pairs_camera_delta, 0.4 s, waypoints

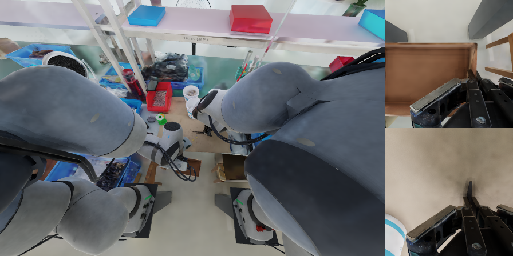R 87 28 766, -27 46 85, -5 87 -49, 8. L -95 236 684, -4 72 70, -99 -12 7, 4. Camera 710, -1 -48 -87

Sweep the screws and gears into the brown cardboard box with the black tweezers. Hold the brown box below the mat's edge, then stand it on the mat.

R: position x=+0 y=-4 z=-2 rotation rx=+0.2 ry=-0.7 rz=+0.6 grip=-8 | L: position x=+8 y=-40 z=+40 rotation rx=-0.2 ry=-0.5 rz=-1.5 grip=-4
